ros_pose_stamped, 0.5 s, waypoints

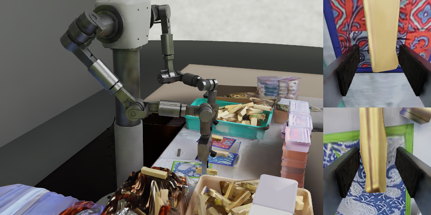R 486 -157 25, 4 1 -100, 11 -99 0, 42. L 400 246 27, -5 0 -100, -12 -99 1, 47. Base. Camera 838 -1674 910, -33 88 -34, 93 36 0
right_pose: {position: {x: 0.4862, y: -0.1575, z: 0.0247}, orientation: {x: -0.998, y: -0.055, z: -0.022, w: 0.003}}
right_gripper: {position: 0.0422}
left_pose: {position: {x: 0.4002, y: 0.2463, z: 0.0268}, orientation: {x: 0.998, y: -0.061, z: -0.025, w: 0.004}}
left_gripper: {position: 0.0467}
base: {forward: 0.0000, left: 0.0000, turn_left: 0.000}

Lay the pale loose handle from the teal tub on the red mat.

right_pose: {position: {x: 0.4838, y: -0.1582, z: 0.0499}, orientation: {x: -0.999, y: -0.050, z: -0.018, w: 0.002}}
right_gripper: {position: 0.0498}
left_pose: {position: {x: 0.3984, y: 0.2467, z: 0.0522}, orientation: {x: 0.999, y: -0.036, z: -0.027, w: 0.004}}
left_gripper: {position: 0.0576}
